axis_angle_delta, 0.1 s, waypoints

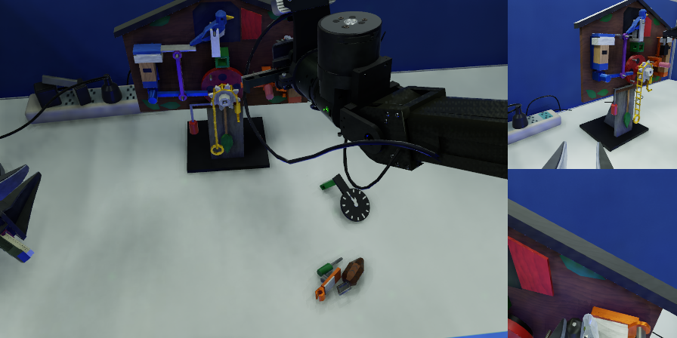R 507 -70 266, 95 26 -19, 27 -96 3, 9. L 364 270 188, 79 -60 14, -61 -80 0, 19. Camera -43 22 618, 68 -6 -73, -9 -100 0

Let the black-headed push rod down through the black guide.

right rotation: 0.02 -0.16 -0.99 0.4; gripper: 0.6
left position: 0.0 0.0 0.0; rotation: 0.40 -0.41 0.82 0.3; gripper: 1.8
